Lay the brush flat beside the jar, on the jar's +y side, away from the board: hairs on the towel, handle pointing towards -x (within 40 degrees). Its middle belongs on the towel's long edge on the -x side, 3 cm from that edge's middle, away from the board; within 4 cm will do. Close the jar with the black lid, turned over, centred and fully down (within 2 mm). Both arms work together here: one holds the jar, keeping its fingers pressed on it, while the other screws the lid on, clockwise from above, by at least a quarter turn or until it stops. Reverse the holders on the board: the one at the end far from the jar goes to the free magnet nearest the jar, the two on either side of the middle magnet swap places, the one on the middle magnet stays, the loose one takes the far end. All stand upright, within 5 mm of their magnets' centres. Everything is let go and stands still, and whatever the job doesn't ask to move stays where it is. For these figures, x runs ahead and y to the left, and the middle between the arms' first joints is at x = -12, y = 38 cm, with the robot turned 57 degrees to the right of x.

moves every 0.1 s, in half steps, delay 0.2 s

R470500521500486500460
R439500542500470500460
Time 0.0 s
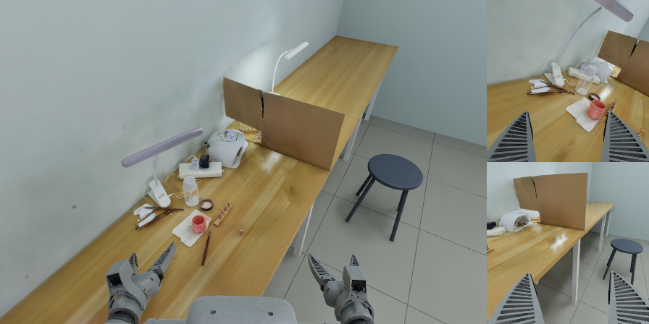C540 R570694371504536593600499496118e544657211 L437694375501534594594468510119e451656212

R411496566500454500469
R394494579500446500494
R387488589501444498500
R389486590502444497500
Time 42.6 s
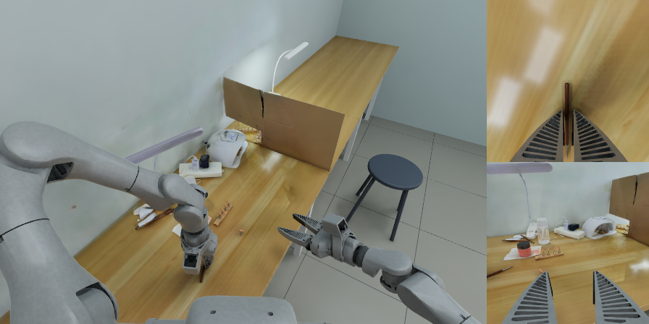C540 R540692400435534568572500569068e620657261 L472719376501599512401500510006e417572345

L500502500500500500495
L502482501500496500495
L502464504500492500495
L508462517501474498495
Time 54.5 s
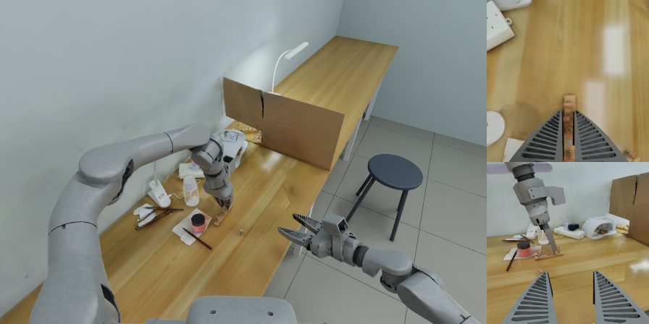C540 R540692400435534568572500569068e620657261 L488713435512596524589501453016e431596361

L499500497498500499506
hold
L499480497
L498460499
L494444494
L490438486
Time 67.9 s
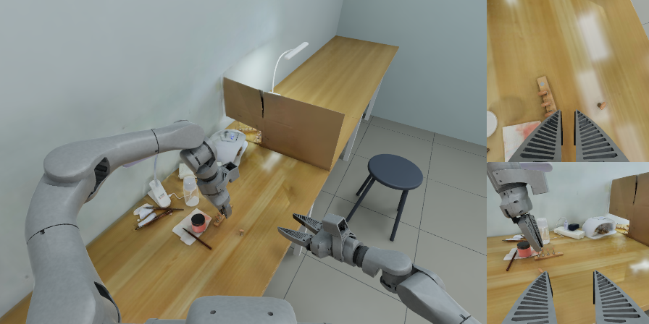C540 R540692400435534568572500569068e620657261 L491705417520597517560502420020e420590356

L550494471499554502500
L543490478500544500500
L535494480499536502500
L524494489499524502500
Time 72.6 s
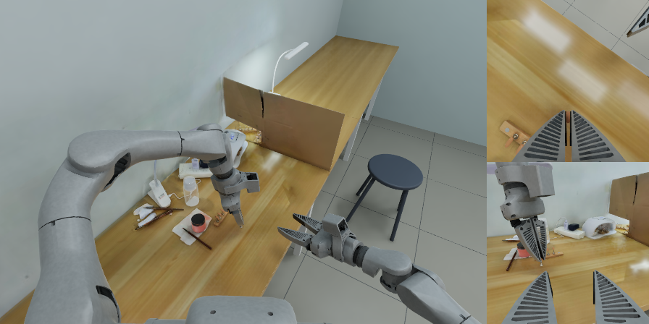C540 R540692400435534568572500569068e620657261 L502703413522597505519501402006e431586357

L468504553499442497500
L468506553498442499500
L467508555498444499500
L471506552499444497500e524506506
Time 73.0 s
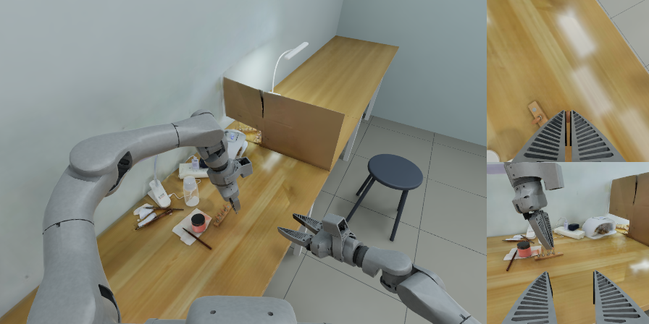C540 R540692400435534568572500569068e620657261 L497703425520597515557501418006e431590359

L472504554501444498500e529496502
L478500562506452499500
L483510551504460498500
L490530527501478498500
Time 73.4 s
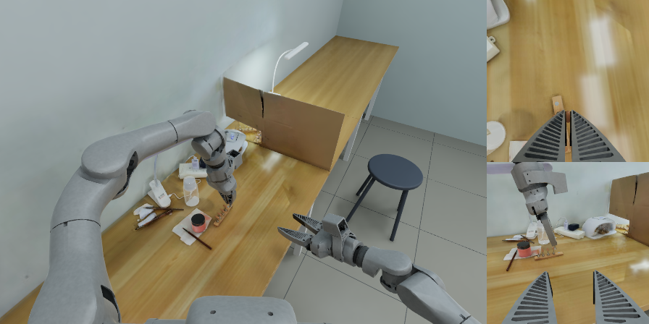C540 R540692400435534568572500569068e620657261 L491704436514597522584500445006e435593360

L496540509500492500500
L501536498
L501526498
L500514500
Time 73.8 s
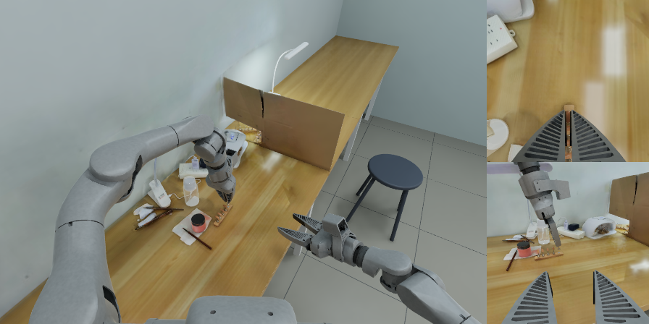C540 R540692400435534568572500569068e620657261 L490710439512596524589500454006e437596361

L501506498e507494500
Le507492500
L504494501
L504496498
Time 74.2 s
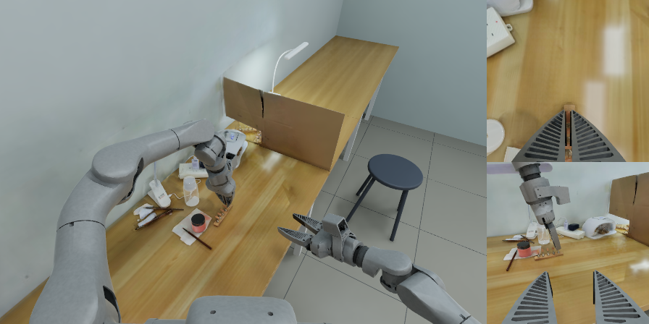C540 R540692400435534568572500569068e620657261 L489713439512596524589500454006e437597362

L503496499
L503496499
hold
hold
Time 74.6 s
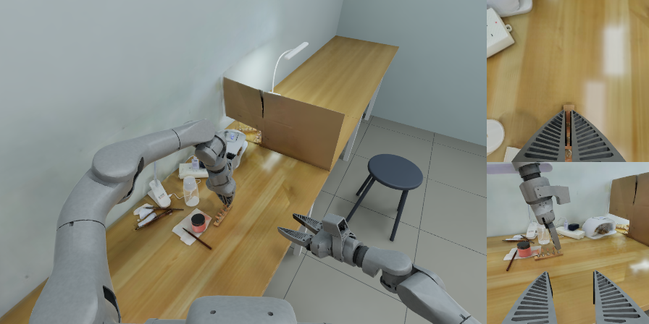C540 R540692400435534568572500569068e620657261 L490712439512596524589500454006e437596362

hold
hold
hold
L500502500500500500523
L500502500500500500523
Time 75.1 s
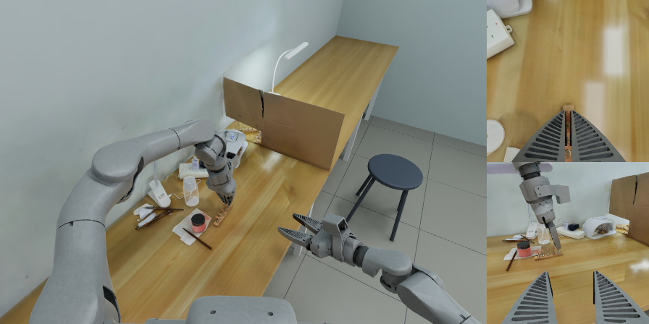C540 R540692400435534568572500569068e620657261 L490712439512596524589500454006e437596362

L500500500500500500514
hold
hold
hold
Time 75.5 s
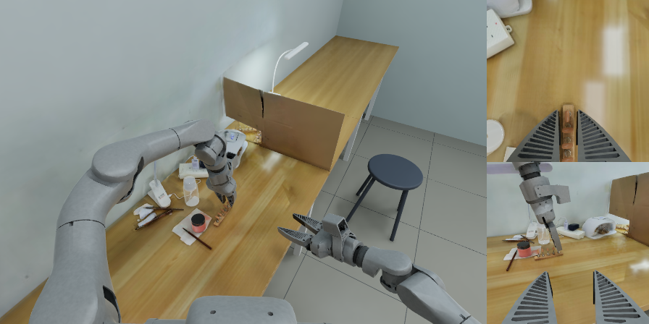C540 R540692400435534568572500569068e620657261 L490712439512596524589500454027e437596361

hold
L500480500
L500460500
L495442492500500500533
L493434486500500500533
L485440464502502501519
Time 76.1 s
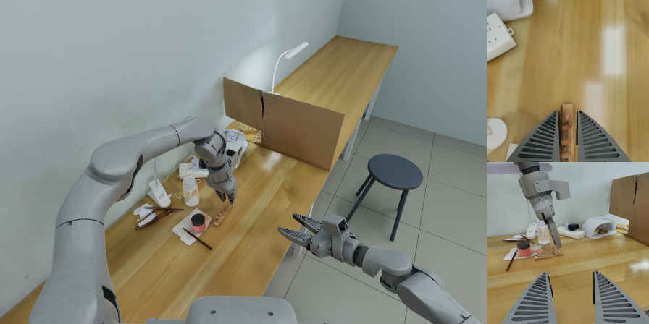C540 R540692400435534568572500569068e620657261 L490706438512597523589500454041e435592360

L480446446
L477454447
L479460455
L484470466
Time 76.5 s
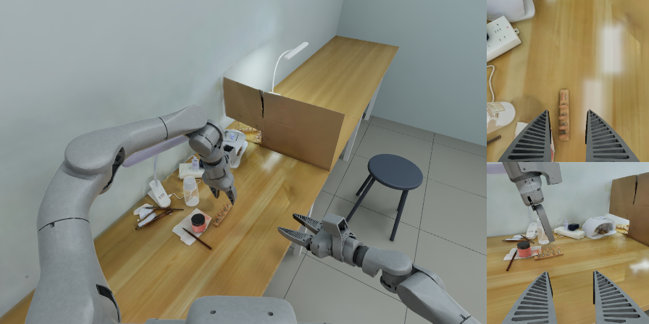C540 R540692400435534568572500569068e620657261 L487696428512597523588500453059e427586356

L486474474
L491482485e489474483
L494488491e499476487
L500488500
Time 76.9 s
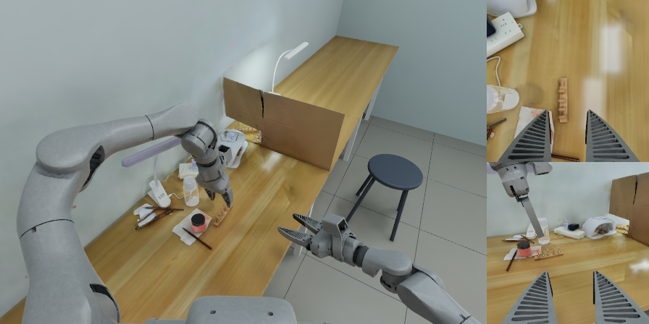C540 R540692400435534568572500569068e620657261 L484692422512597523589500454059e421581353

L502494501
hold
hold
hold
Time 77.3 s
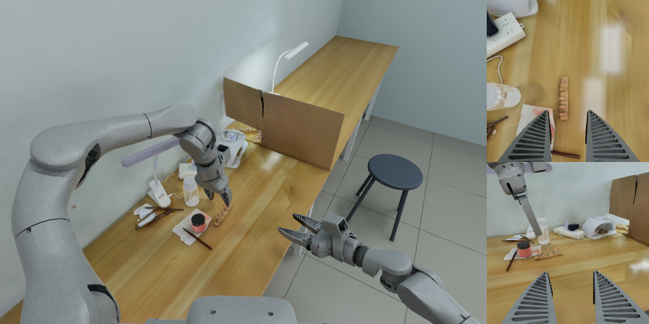C540 R540692400435534568572500569068e620657261 L484691421512596524589500454059e421579351

hold
hold
hold
hold
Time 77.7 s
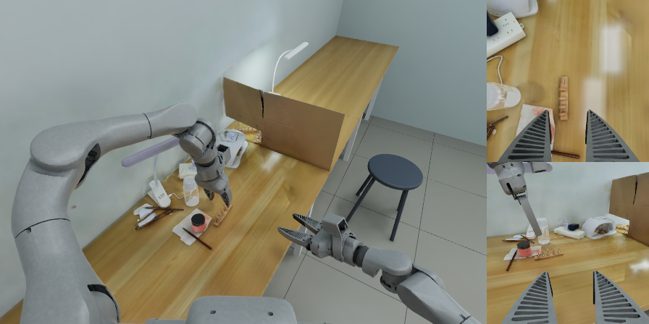C540 R540692400435534568572500569068e620657261 L484691421512596524589500454059e421579351

hold
hold
hold
hold
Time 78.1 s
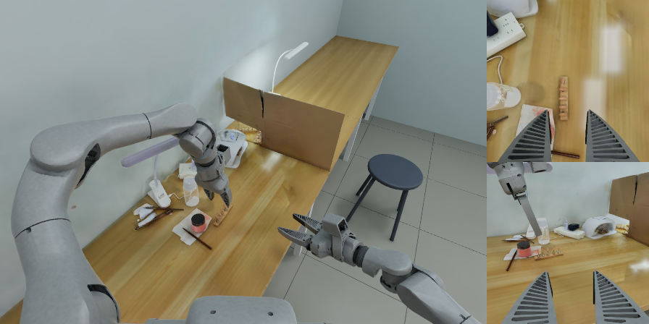C540 R540692400435534568572500569068e620657261 L484691421512596524589500454059e421579351

hold
hold
hold
hold
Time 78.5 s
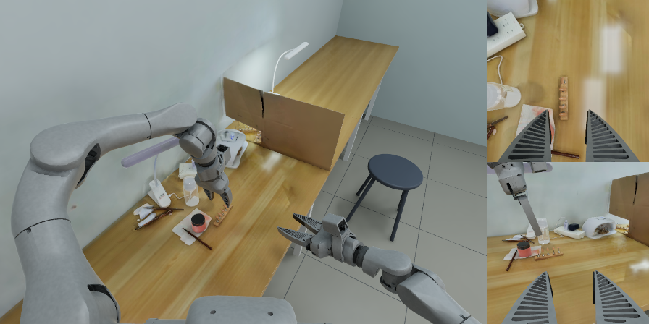C540 R540692400435534568572500569068e620657261 L484691421512596524589500454059e421579351

done
